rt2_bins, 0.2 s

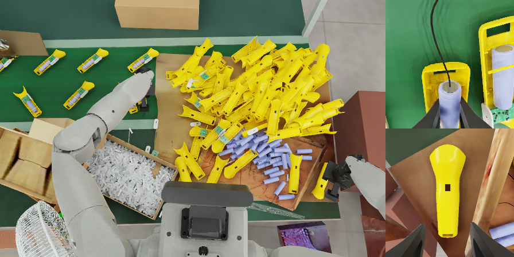R 353 -511 91, 0 0 -100, 41 91 0, 45. L 719 300 9, 8 21 -97, -19 96 19, 18. Camera 30 24 1391, 36 2 -93, 6 -100 0

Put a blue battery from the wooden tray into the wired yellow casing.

0 128 128 128 128 128 128 124 128 128 128 128 128 128 229
